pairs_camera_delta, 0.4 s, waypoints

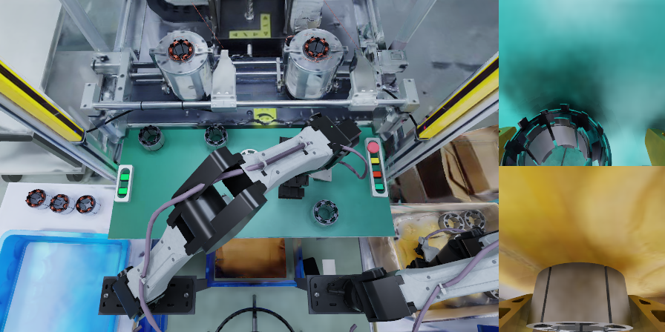R 485 342 834, -10 75 65, 98 20 -8, 59. L 87 11 756, -26 17 95, -4 98 -18, 91. Camera 944, -1 -34 -94

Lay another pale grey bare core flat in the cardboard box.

R: position x=+1 y=-2 z=+2 rotation rx=+0.8 ry=+0.3 rz=-0.2 grip=-40 | L: position x=-2 y=-10 z=-6 rotation rx=+0.7 ry=+0.9 rz=-1.2 grip=+1
